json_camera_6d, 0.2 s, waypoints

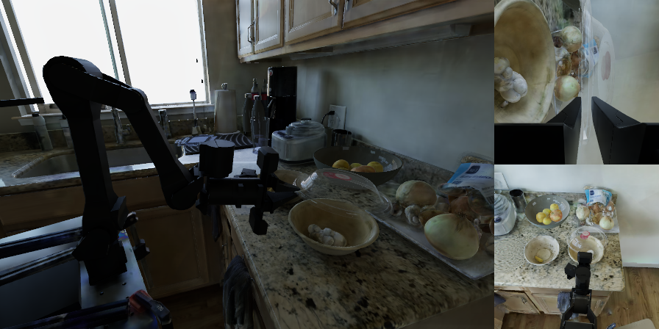R 105 61 528, 97 3 25, 11 -94 -32, 8. Camera 397, -3 -93 -36
{"arm": {"position": [0.105, 0.061, 0.528], "rotation": [-0.222, -0.337, 0.915, 0.115, -0.941, -0.318], "gripper": 0.008}}

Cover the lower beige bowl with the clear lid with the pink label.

{"arm": {"position": [0.104, 0.069, 0.532], "rotation": [-0.222, -0.337, 0.915, 0.126, -0.940, -0.316], "gripper": 0.003}}
